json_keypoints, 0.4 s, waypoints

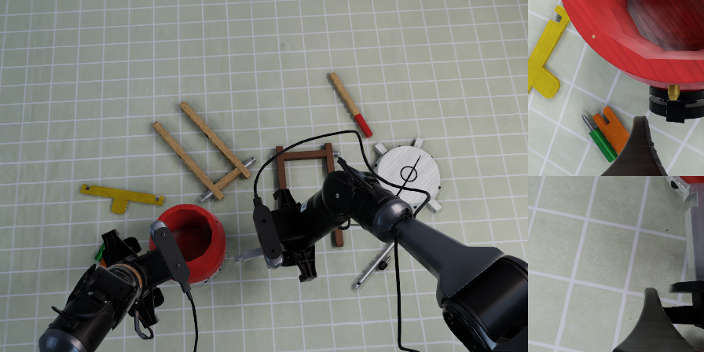R 276 18 48, -11 47 -87, 97 24 0, 36. L 244 219 81, 36 -2 -93, -86 -39 -32, 55. Camera -5 42 1074, 37 -2 -93, -4 -100 0
{"right": {"points": [290.1, -39.0, 152.8, 249.1, 11.1, 47.9, 303.6, 24.6, 48.1]}, "left": {"points": [200.9, 221.7, 193.4, 211.5, 204.2, 69.3, 276.1, 233.4, 93.3]}}

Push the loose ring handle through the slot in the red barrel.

{"right": {"points": [290.0, -39.2, 152.6, 266.5, 15.2, 47.8, 285.9, 20.0, 47.9]}, "left": {"points": [215.1, 217.9, 160.5, 228.1, 201.1, 36.4, 293.0, 231.1, 62.5]}}
